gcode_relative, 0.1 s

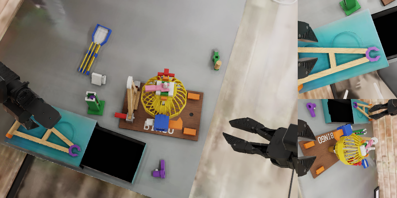R 354 -184 181, 44 69 -57, 84 -54 0, 34. L 415 365 115, 3 5 -100, -78 62 1, 34. Camera 154 42 1013, 33 0 -94, -1 -100 0

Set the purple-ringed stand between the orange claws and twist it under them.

T1 G91 G1 X0.0 Y0.0 Z0.0 A0.0 B0.0 C0.0 S34.0
T2 G91 G1 X-0.4 Y0.2 Z-2.0 A0.0 B0.0 C0.0 S34.7
